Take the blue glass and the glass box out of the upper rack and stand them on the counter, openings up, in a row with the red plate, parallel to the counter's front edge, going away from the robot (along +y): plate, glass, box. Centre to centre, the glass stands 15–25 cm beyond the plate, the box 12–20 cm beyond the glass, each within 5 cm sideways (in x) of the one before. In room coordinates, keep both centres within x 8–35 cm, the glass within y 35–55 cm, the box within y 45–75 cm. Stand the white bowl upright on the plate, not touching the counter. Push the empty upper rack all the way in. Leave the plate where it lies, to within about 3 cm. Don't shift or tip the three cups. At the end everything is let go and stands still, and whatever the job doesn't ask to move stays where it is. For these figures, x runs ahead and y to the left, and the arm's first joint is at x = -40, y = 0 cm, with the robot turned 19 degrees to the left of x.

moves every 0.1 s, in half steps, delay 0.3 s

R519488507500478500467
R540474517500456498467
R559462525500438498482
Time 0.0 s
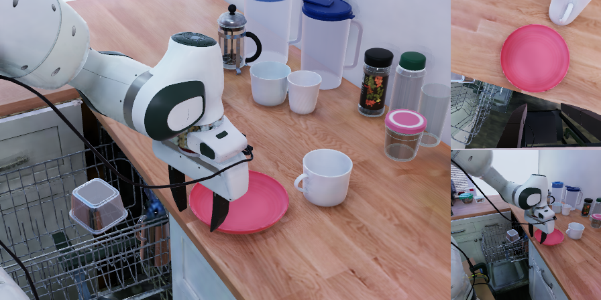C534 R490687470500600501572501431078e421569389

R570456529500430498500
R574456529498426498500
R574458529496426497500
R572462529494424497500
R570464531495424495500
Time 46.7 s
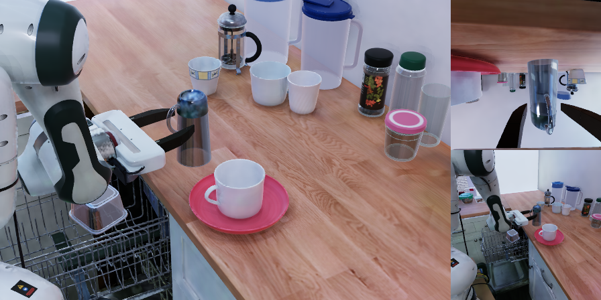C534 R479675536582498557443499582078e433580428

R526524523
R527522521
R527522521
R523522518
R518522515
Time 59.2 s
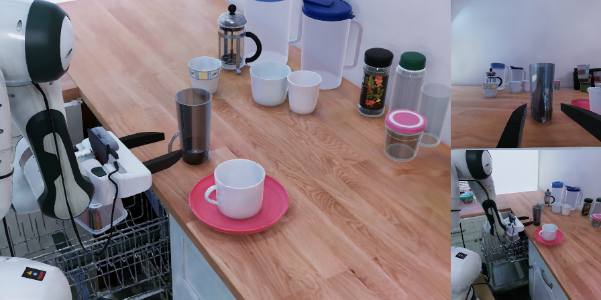C534 R471687532584502554554500416078e426584434

R437442511559522569500
R436442519562524572500
R435442521562526572500
R435444521563526570500
R435444521563526570500
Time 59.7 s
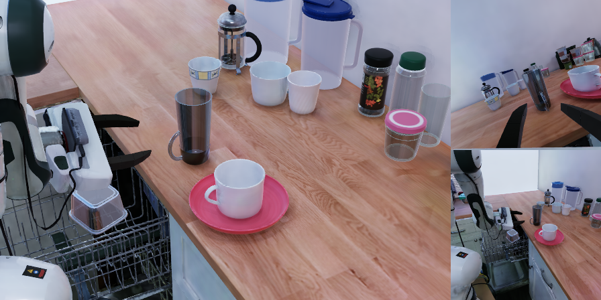C534 R457680528588517544535541416078e422578425

R435454523563528568500
R437460523563530566500
R439478526564534564500
R440494530564540560500
R441518534563546558500
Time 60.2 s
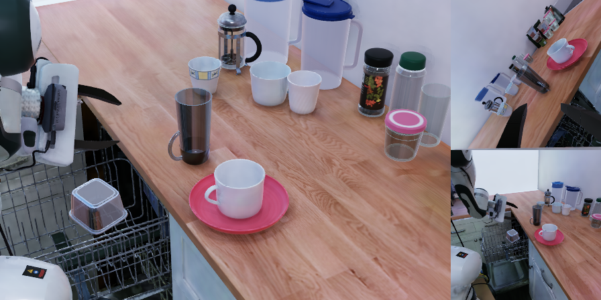C534 R445673531582541540493577436078e421574416

R440536540559550555500
R441556548558554553500
R441570555558556553500
R441578559558558553500
R440580560555558555500
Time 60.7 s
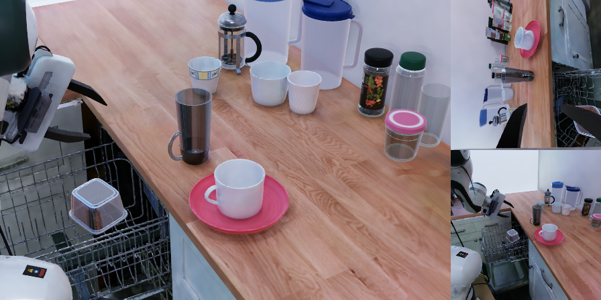C534 R433675533574556538449583478078e421574415

R442580561556560553500
R444580561556560553500
R448592562554562548500
R454604565553562546500
R459622568549562543500
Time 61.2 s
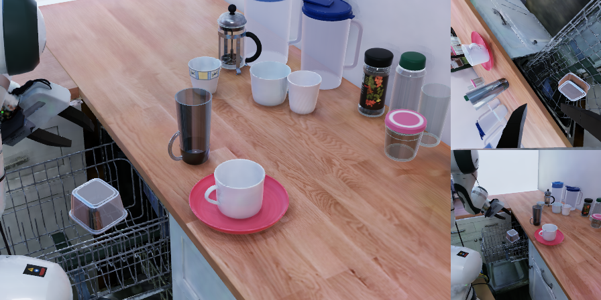C534 R422689539566567534425560529078e419579427

R466634575548562541500
R471644580548564537500
R473646585549564535500
R483604572535544522500
R492558557522524512500
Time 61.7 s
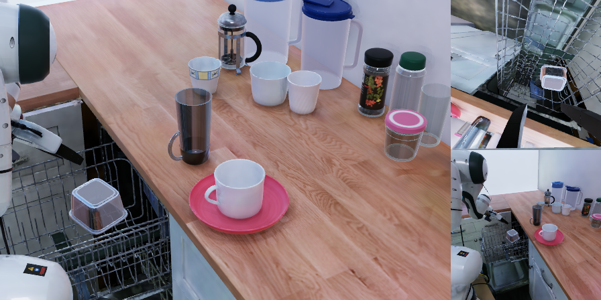C534 R414710546559575531434522572078e418589441

R500518545513508504500
R504494535512502502500
R507486528510500500500
R508490524508500499500
R509492520506498499500
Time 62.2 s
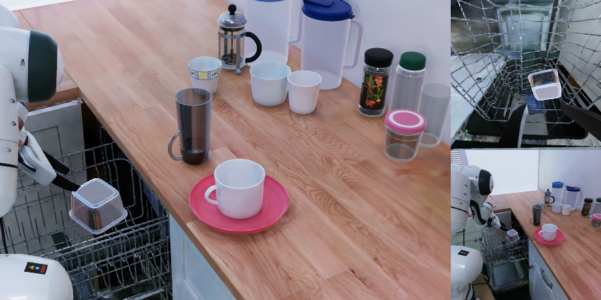C534 R410727553556578528451504587078e416602452

R506496513
R503500507
R502502502
R502504500
R502504498
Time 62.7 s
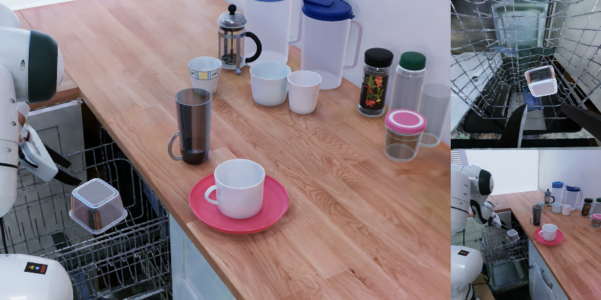C534 R411725556556577531451500587078e416602453

R500504498
R500504498
R500504498
R498504498
hold
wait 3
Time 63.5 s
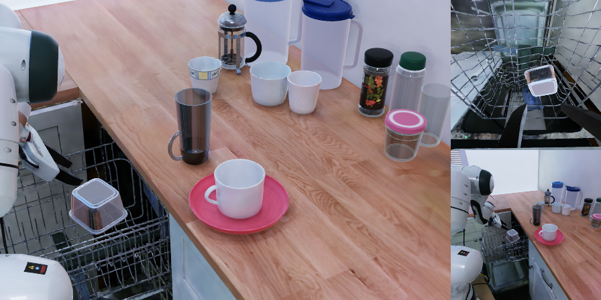C534 R411725556556577531451500587078e416602453

hold
hold
hold
hold
R519516518497502504491
R534534535497502508491
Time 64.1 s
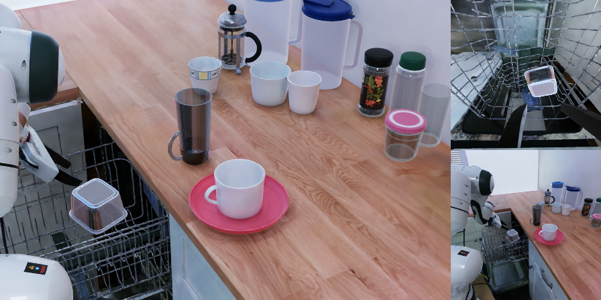C534 R411725556556577532451500587078e417603453

R546548551494500511482
R554560562492500513482
R555564569489498514482
R549564568489500514482
R538566562489500514482
R529568554492500513482
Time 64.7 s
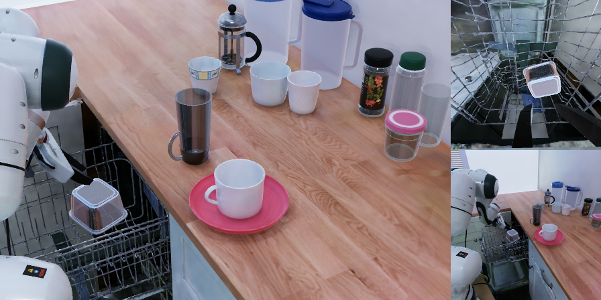C534 R418731562553579530451499587051e420607456

R513564541492500511482
R503560527494500509487
R496550520495500507494
R495540515495500505500
R498532514
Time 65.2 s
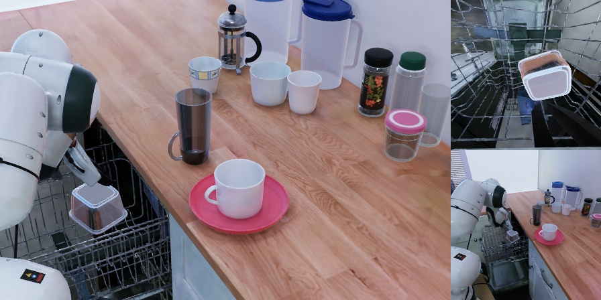C534 R428742571548583528451499587017e426619462

R502530513
R504532511
R506534509
R505532509
R504530511
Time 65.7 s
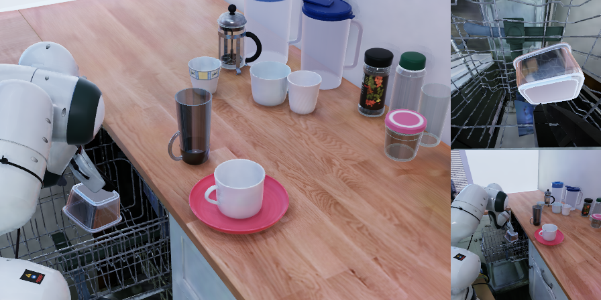C534 R429748573547584527451499587013e427625464

R504524511
R504520513
R504514513
R502510511
R500506510
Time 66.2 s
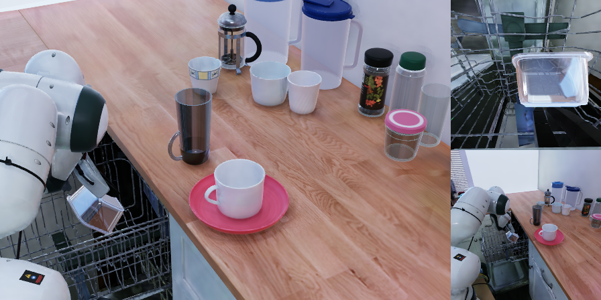C534 R431753573547584527452499588013e427629465

R499504508
R497502508
R497502506
R497502506
R497502504
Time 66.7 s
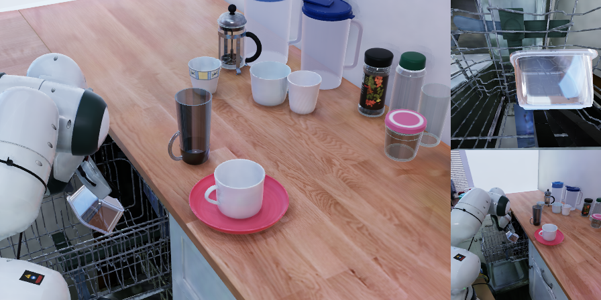C534 R431754574547584527452499588013e428631466

R495502503
R496502501
R494500501
hold
hold
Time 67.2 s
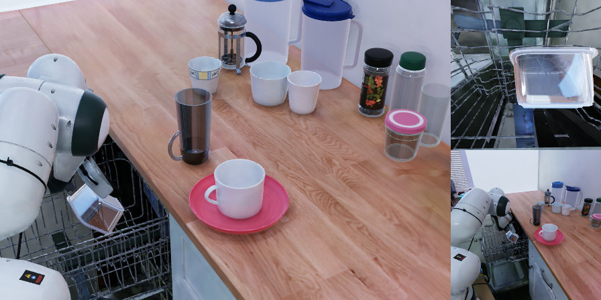C534 R432755575546585526451500587013e428631466

hold
R504500499
R504500499
hold
hold
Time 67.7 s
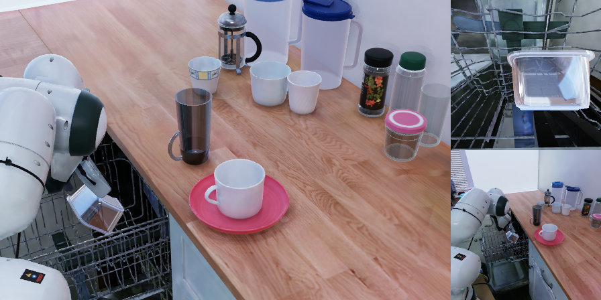C534 R431755575546585526451500587013e426632466

hold
R493470493500502500518
R486442489500502500518
R475414481500500500508
R467394468
R458400440499500494500
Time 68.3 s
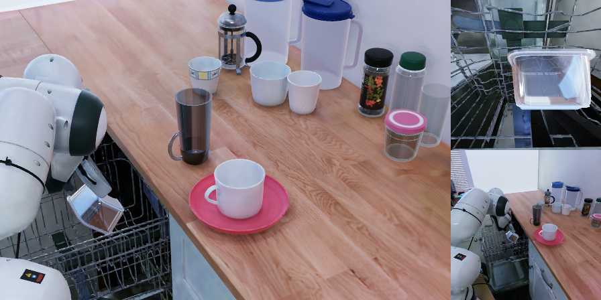C534 R431754575546585526451499587026e426631466

R452414416498500489500
R462440418497502491500
R462456408502504488500
R464462406504504487500
R466466407507502485500
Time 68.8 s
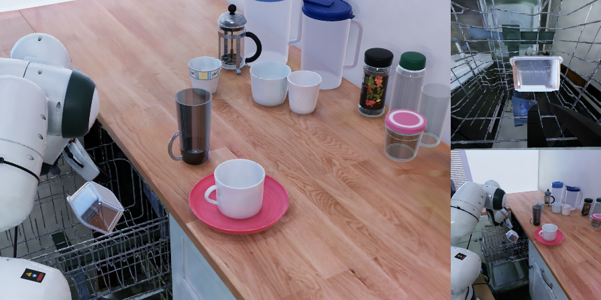C534 R424740573546584528450499587030e424621463

R479466425506500487500
R485464434506498487500
R494464444508498487500
R495464448508498487500
R496466453508498487500
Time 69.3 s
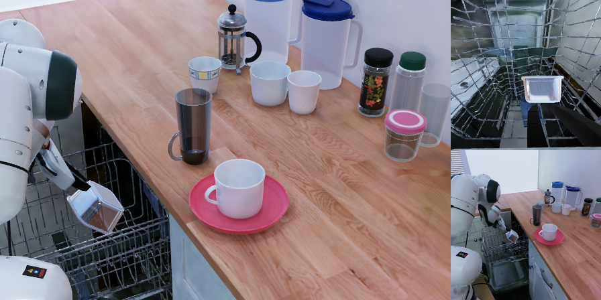C534 R414738561550583527452500588030e420612459

R498468457508498487500
R498470463508498489500
R500470465508498489500
R502472468508498489500
R501470470508498489500
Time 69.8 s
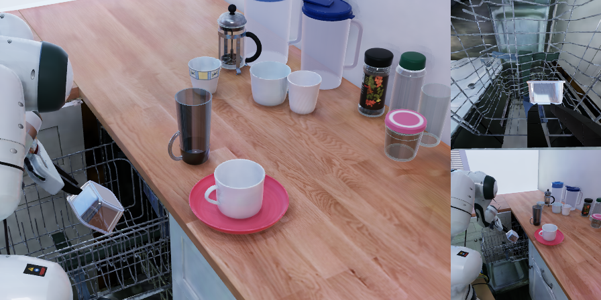C534 R411736555552581528452501588030e418607456

R503472472508498489500
R506472477508498491500
R507474481508498491500
R511474484508498491500
R511476486507498493500
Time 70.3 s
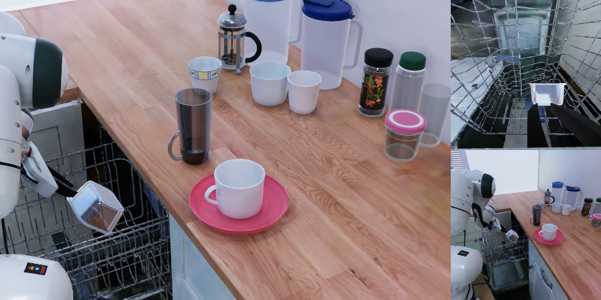C534 R409735552554580528452502588030e416606455

R511476486509498494500
R511476486509498494500
R509480485507498493500
R506486487
R503492492
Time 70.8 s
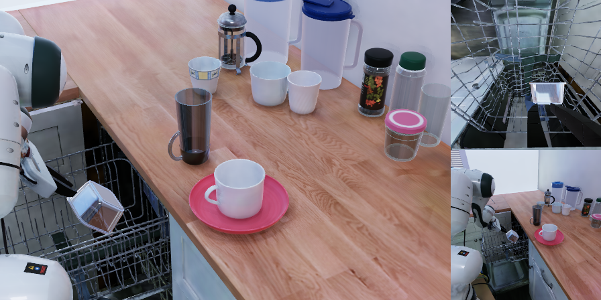C534 R409734551555579529452501588030e416605455

hold
hold
R499504504
R499506504
R497506504
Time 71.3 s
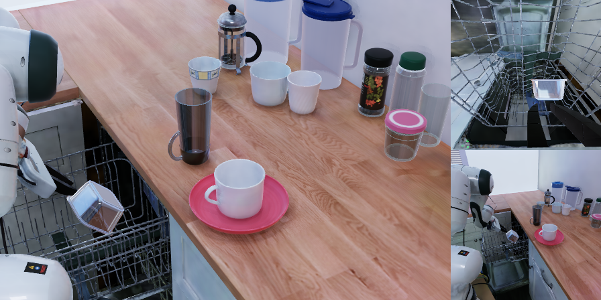C534 R410731549556576531451500587030e416602452

R497506504
R497506504
R497506504
R497506504
R497506504
R497504504
R499504506
R499502506
R499502506
R499500506
R499500506
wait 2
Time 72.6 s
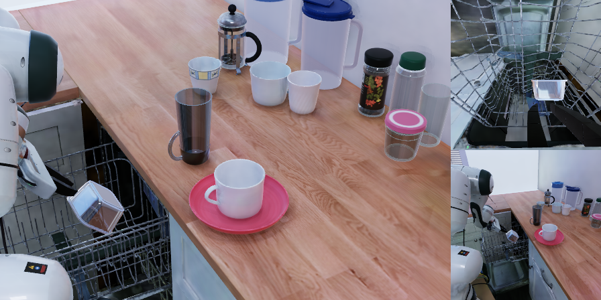C534 R410731549556576531451500587030e416602453

hold
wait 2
R497528491498498502500
R495558485
R494584479498496502500
R493574482
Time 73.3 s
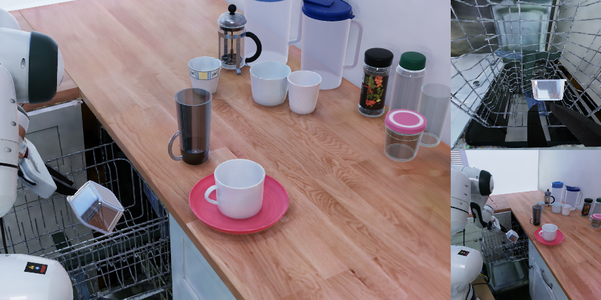C534 R410732550556576531452500587030e416603453

R491578484499496504500
R490578488501494504500
R490578488503494505500
R503580496
R513578504
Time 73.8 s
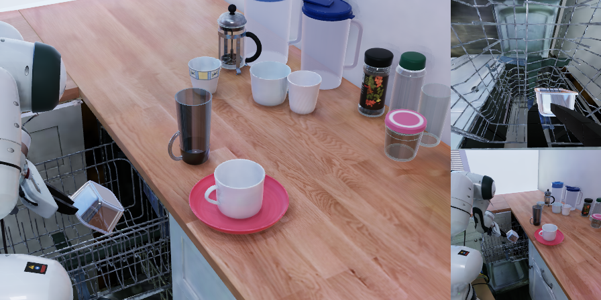C534 R410744546556577531450502586030e415609457

R523570518
R530564526
R531558530
R532556528
R524536525500496500500
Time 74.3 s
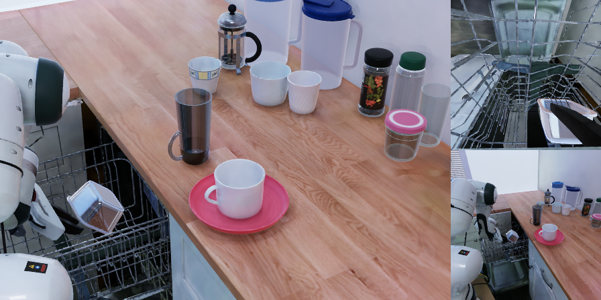C534 R412758545556576533448501585030e414617461

R518516522498492498500
R509494520497488493500
R505478517498486489500
R505470515496486487500
R506464511497486485500
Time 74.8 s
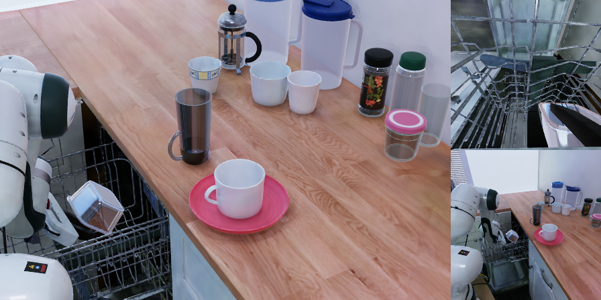C534 R417765549557575534447502585030e415625464

R508462510497486483500
R510460510497486481500
R513460508500486480500
R513462508500486480500
R511462506499486482500
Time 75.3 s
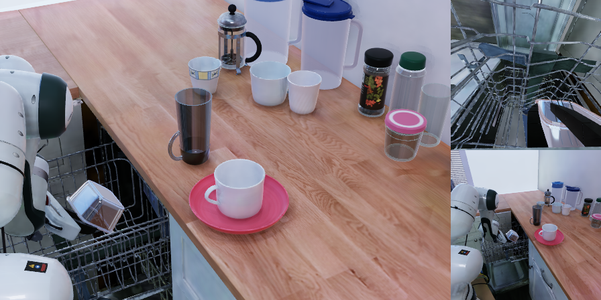C534 R418763552559571538441507580030e414625464

R511464504499486482500
R512464502499486482500
R512466500499486482500
R513466498497488481500
R513468494497488481500
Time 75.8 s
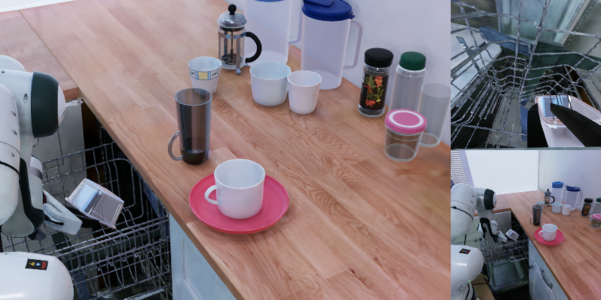C534 R419760554564564543436513576030e411625464

R514470492497488481500
R514470492497488481500
R512474490497490485500
R510478488498494489500
R508482487497496493500
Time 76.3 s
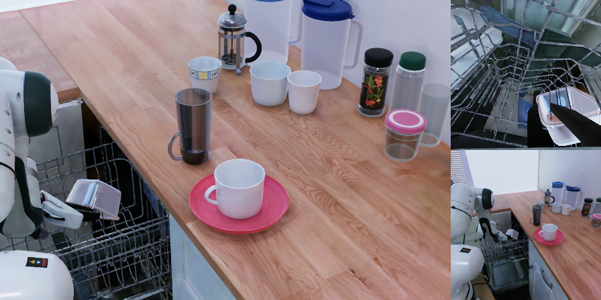C534 R420756557567557548432519571030e408625463

R508484487
R508484487
R508484487
R508484487
R506486489
R504488491
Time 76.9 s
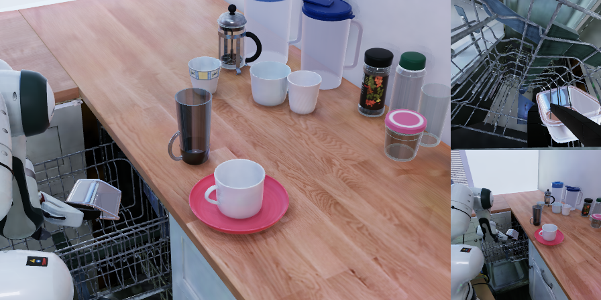C534 R420755557568554550431522569030e407624463

R501492494
hold
hold
R497502504
R497504504
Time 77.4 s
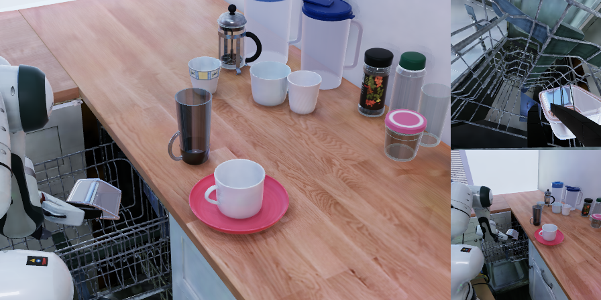C534 R421753555568553550431524568030e407622462

R497504504
R499504504
R499504504
R499504504
R499504504
R499504504
R499504504
R499504504
R499504504
R499504504
R499504504
R505506509500494498500
R509508516499486496500
R513510519499480494500
R517512519499478494500
R519512518497478493500
R518510515497478493500
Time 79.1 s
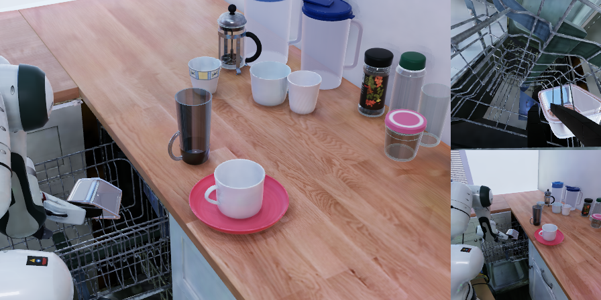C534 R422753556567552553429525566030e407622462

R518510513499480496500
R518510513499480496500
R513510506498486498500
R513510504498488498500
R511510504500488498500
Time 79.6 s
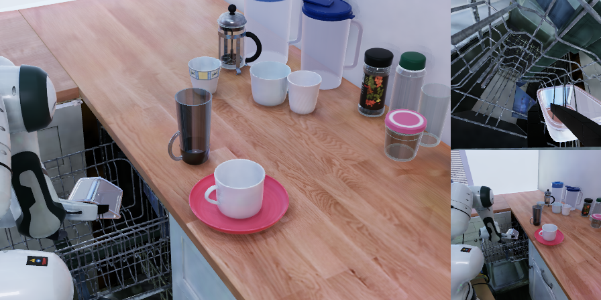C534 R425754560561549562421530554030e408623463

R511512504500488500500
R513512504500486500500
R517512507498486500500
R519510505500488500500
R520508504500494500500
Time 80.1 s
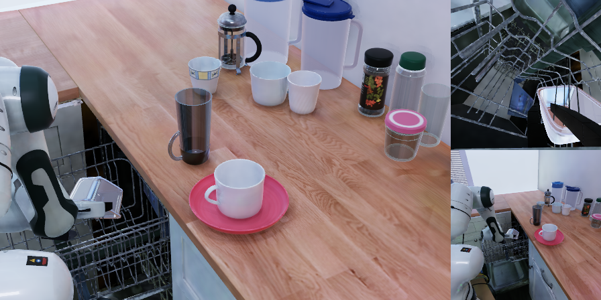C534 R426755563557547567418534545030e409624463

R516506501
R513506498
R513506498
R513506498
R511506498
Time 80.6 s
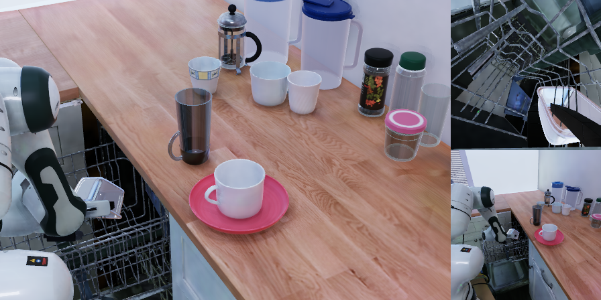C534 R427755564553547571416536539030e409624463

R511506498
R507504497
R502502498
hold
hold
R500502500500500502470
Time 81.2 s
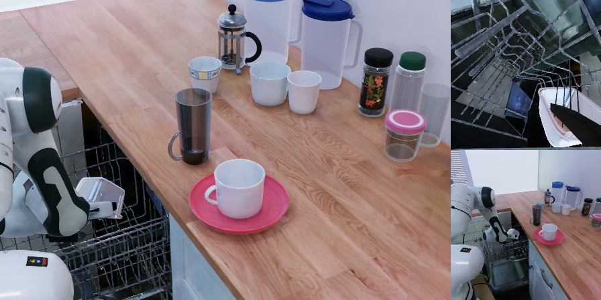C534 R429756564553547571415535540030e410624463

R500502500500500502470
R500502500500500500486
R487498502502498502490
R486498501502500500490
R486498501500498500490
R487498502
